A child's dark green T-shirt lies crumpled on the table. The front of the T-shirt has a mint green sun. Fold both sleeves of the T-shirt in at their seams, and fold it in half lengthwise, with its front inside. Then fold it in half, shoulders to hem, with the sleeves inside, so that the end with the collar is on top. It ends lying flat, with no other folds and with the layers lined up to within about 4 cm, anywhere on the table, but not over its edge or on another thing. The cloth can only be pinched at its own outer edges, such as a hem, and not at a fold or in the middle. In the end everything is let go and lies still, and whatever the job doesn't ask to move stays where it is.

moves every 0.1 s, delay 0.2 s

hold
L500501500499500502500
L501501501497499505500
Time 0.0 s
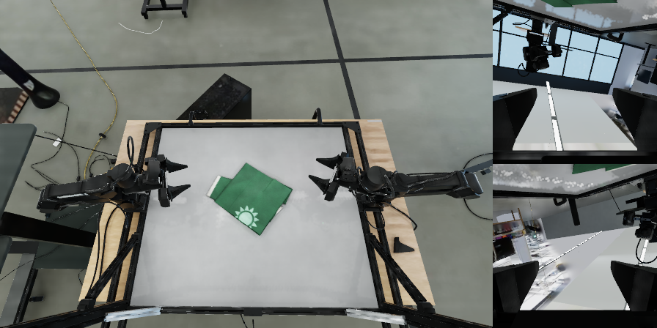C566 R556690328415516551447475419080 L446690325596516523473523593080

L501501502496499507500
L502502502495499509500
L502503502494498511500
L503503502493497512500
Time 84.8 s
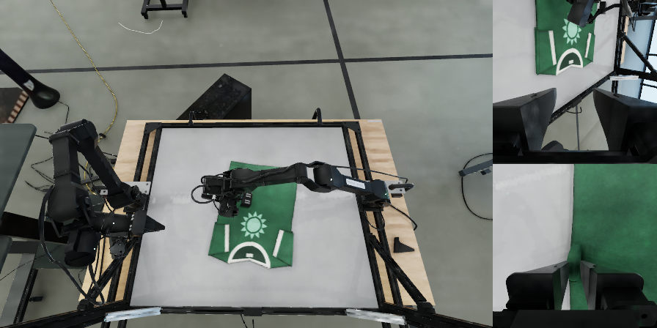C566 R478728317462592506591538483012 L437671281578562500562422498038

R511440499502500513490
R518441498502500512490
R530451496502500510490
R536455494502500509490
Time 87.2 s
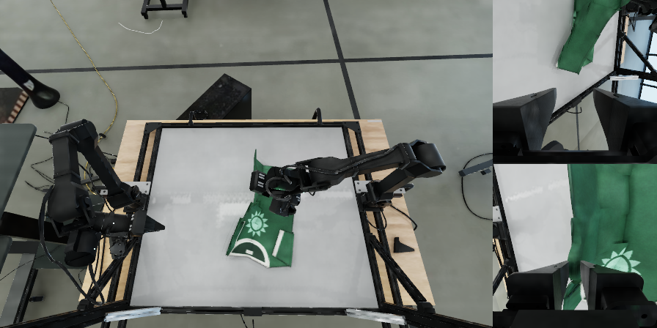C566 R515690311435575509574566486011 L437671281578562500562422498038

R514503498
R514502498500500502490
R514501497
R514501498
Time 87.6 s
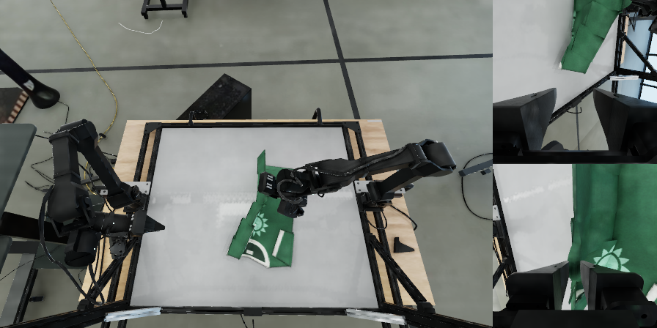C566 R521691310434574509573567487011 L437671281578562500562422498038

R513503498501501501490
R513506498
R513507498500500502490
R513507499
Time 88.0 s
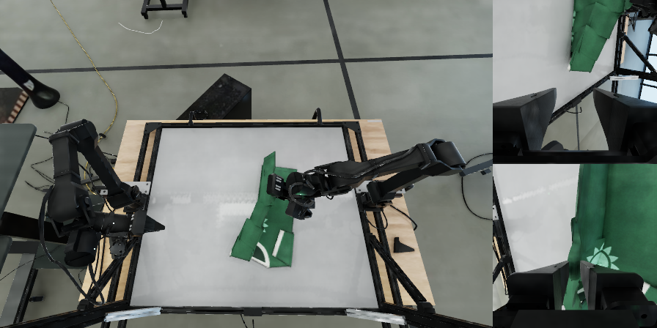C566 R526692309433573510572568487011 L437671281578562500562422498038

R513506498
R512506498
R513507498500500501490
R512506498
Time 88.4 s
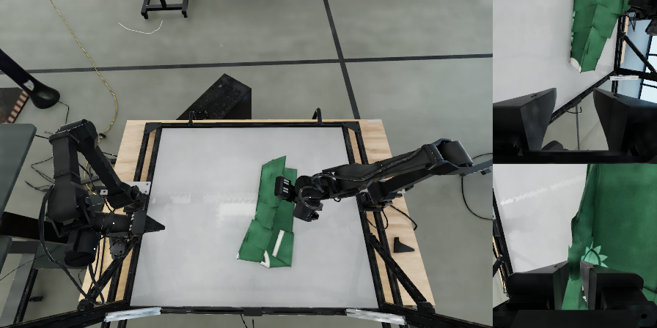C566 R531695308432573510571569487011 L437671281578562500562422498038

R511508498
R510510499501500501490
R510510499
R510510499
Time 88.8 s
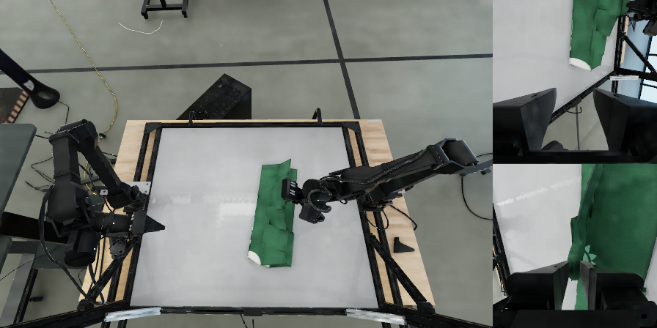C566 R536698308431572510571570487011 L437671281578562500562422498038

R510510499500500501490
R510510499
R509510498
R510510498500501501490
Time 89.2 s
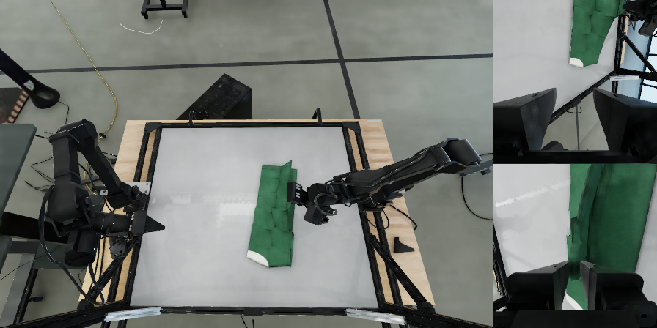C566 R540702307430571510570570488011 L437671281578562500562422498038

R508511499
R506512500
R504513500
R505513499500500502490
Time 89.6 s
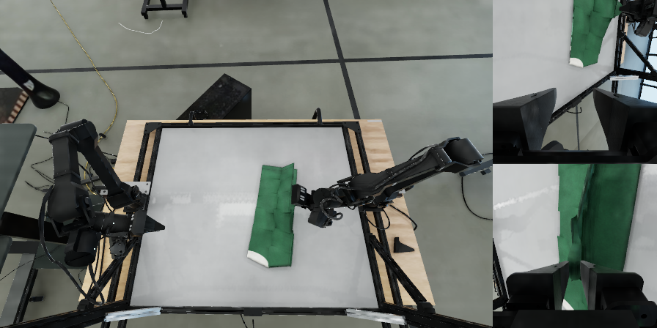C566 R543707307430570511569571487011 L437671281578562500562422498038

R505514499
R505513499
R505513499
R505513499
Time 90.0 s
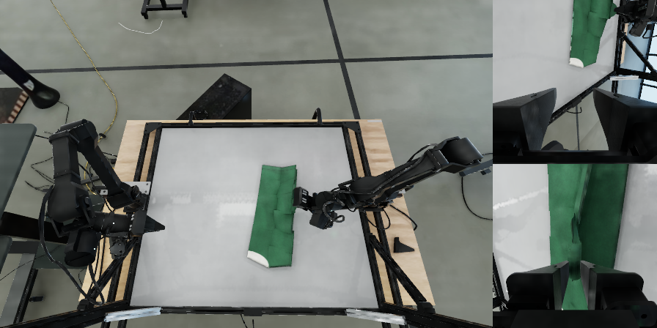C566 R546713306428569510568572488011 L437671281578562500562422498038

R503508500
R501502500
hold
R500501500500500500527
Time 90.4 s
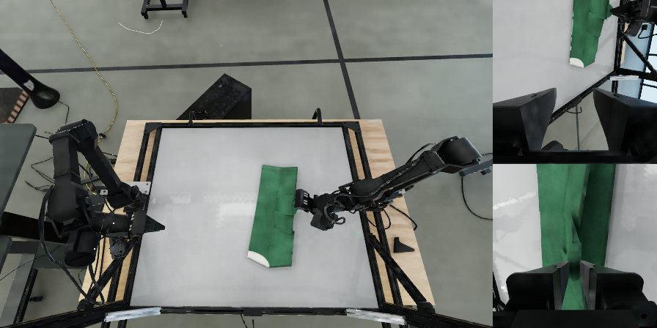C566 R547716306428569510568572488011 L437671281578562500562422498038

R500501501500500500527
R500500500500500500521
R500500500500500500505
hold
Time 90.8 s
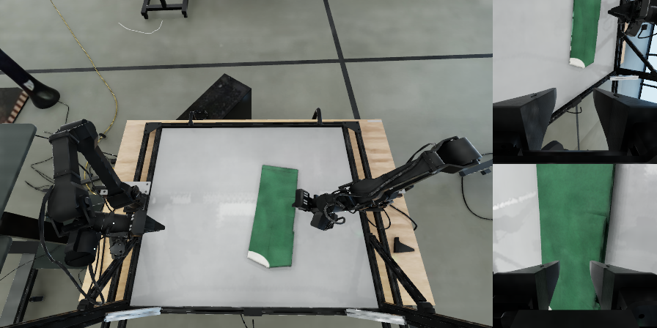C566 R547716306428569511568572487036 L437671281578562500562422498038

hold
hold
R505477499
R510454498
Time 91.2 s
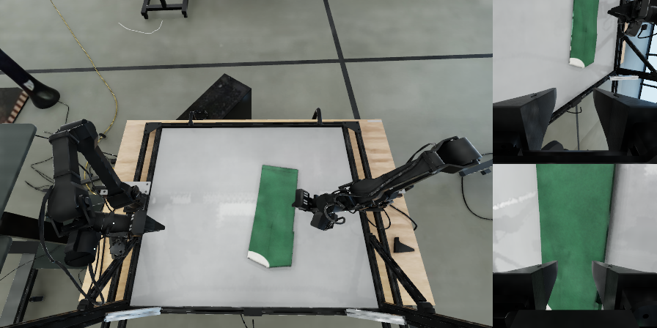C566 R547716306428569511568572487037 L437671281578562500562422498038

R521446497
R528450497
R530451496
R531451496
